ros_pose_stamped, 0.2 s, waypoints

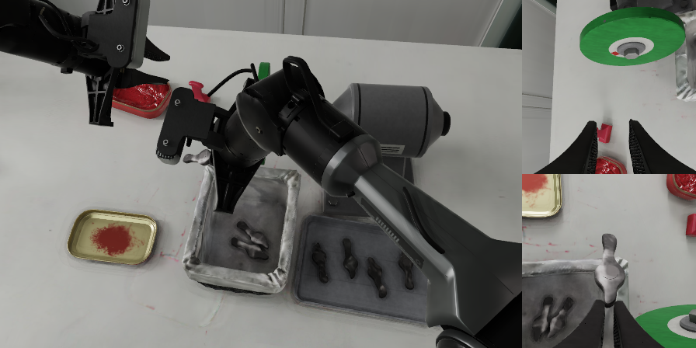R 354 47 187, 31 33 -89, 95 -12 29, 6. L 423 138 271, 43 -56 -71, -85 1 -52, 22. Camera 1 -38 724, 53 6 -85, 10 -99 0
right_pose: {position: {x: 0.3541, y: 0.0475, z: 0.1872}, orientation: {x: -0.711, y: -0.664, z: -0.233, w: 0.013}}
right_gripper: {position: 0.0063}
left_pose: {position: {x: 0.4225, y: 0.1378, z: 0.2714}, orientation: {x: 0.593, y: -0.710, z: 0.380, w: 0.017}}
left_gripper: {position: 0.0221}

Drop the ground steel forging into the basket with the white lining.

right_pose: {position: {x: 0.3274, y: 0.0145, z: 0.1672}, orientation: {x: -0.740, y: -0.640, z: -0.204, w: -0.024}}
right_gripper: {position: 0.0000}
left_pose: {position: {x: 0.4330, y: 0.1530, z: 0.2754}, orientation: {x: 0.603, y: -0.696, z: 0.389, w: -0.011}}
left_gripper: {position: 0.0228}
